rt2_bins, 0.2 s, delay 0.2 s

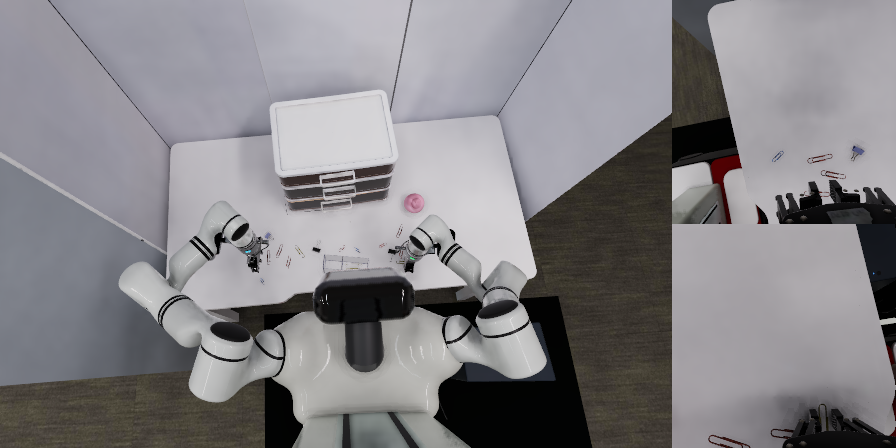R 257 -192 11, 0 0 -100, -99 17 0, 19. L 282 263 138, 0 0 -100, 99 -14 0, 19. Camera -20 41 1324, 31 -1 -95, -7 -100 -1

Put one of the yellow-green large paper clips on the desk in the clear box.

0 129 129 130 128 127 129 237 128 128 128 128 128 128 173
